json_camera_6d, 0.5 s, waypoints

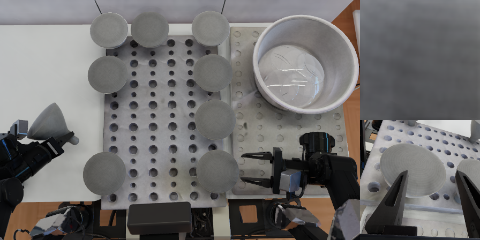R 169 121 692, -98 -5 22, 3 -99 -10, 56. L -322 48 774, 40 -48 78, 75 -32 -58, 33. Camera 868, 1 -20 -98
{"right": {"position": [0.169, 0.121, 0.692], "rotation": [-0.220, 0.088, -0.972, 0.028, -0.995, -0.096], "gripper": 0.056}, "left": {"position": [-0.322, 0.048, 0.774], "rotation": [-0.529, -0.818, -0.227, 0.746, -0.320, -0.584], "gripper": 0.033}}

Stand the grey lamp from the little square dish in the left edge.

{"right": {"position": [0.169, 0.121, 0.692], "rotation": [-0.219, 0.087, -0.972, 0.029, -0.995, -0.095], "gripper": 0.057}, "left": {"position": [-0.258, 0.021, 0.785], "rotation": [-0.117, -0.830, -0.545, 0.765, 0.275, -0.583], "gripper": 0.000}}
